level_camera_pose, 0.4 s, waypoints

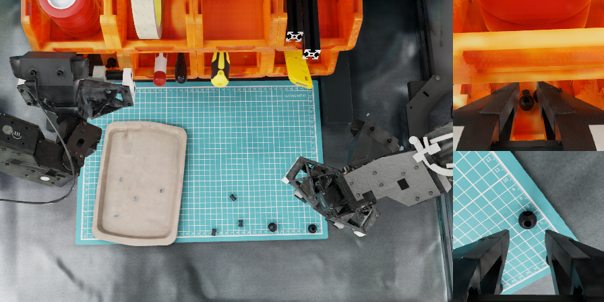R 183 759 56, 1 100 0, 81 -1 -59, 28. L -191 624 275, 0 34 94, 100 1 0, 11. Camera 800, 3 98 18, 100 -3 0
R546690264501600500581499441028 L452656319500534594600501500011

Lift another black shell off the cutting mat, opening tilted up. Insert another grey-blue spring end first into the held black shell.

R546690264500600500581500441028 L452652312510537592599497490011
